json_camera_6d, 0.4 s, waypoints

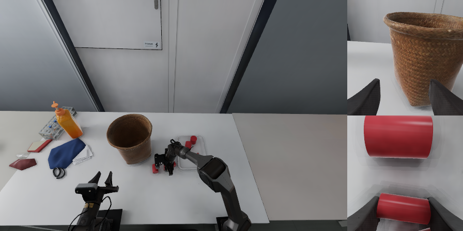R -48 323 900, -23 68 70, -19 -73 65, 51. L -323 276 665, -1 -62 78, 100 -1 0, 53. Camera 897, 3 -68 -73
{"right": {"position": [-0.048, 0.323, 0.900], "rotation": [-0.954, -0.020, -0.301, -0.190, -0.734, 0.651], "gripper": 0.051}, "left": {"position": [-0.323, 0.276, 0.665], "rotation": [-0.013, -0.784, -0.620, 1.000, -0.015, -0.003], "gripper": 0.053}}

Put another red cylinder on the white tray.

{"right": {"position": [-0.041, 0.302, 0.877], "rotation": [-0.954, -0.020, -0.301, -0.190, -0.735, 0.651], "gripper": 0.009}, "left": {"position": [-0.323, 0.276, 0.665], "rotation": [-0.013, -0.785, -0.620, 1.000, -0.014, -0.003], "gripper": 0.054}}
